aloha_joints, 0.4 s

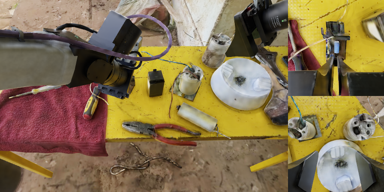R joints -2 98 80 -40 -30 -39, 408 -255 145, 47 49 -73, 72 -69 0, 71. L joints -40 105 68 -21 -10 -16, 334 53 45, 51 -21 -83, -37 -93 1, 6. Camera 37 17 479, 54 -5 -84, -5 -100 3
[-0.696, 1.828, 1.181, -0.359, -0.167, -0.275, 0.07, -0.028, 1.703, 1.391, -0.701, -0.523, -0.680, 0.82]

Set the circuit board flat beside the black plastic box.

[-0.693, 1.853, 1.148, -0.288, -0.179, -0.278, 0.00, -0.041, 1.701, 1.398, -0.707, -0.574, -0.705, 0.82]
